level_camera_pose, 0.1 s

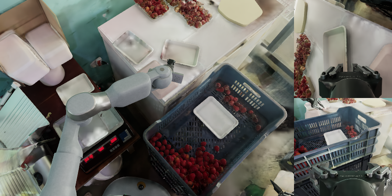R 555 951 27, -26 61 75, 95 2 31, 102. L 145 1039 604, 31 70 64, -19 70 -68, 23. Camera 1283, 0 93 36, 100 0 0
R639738257474561575595502531102 L536760401531570564481570432023

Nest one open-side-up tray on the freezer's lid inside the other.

L536760401531570564481571432024
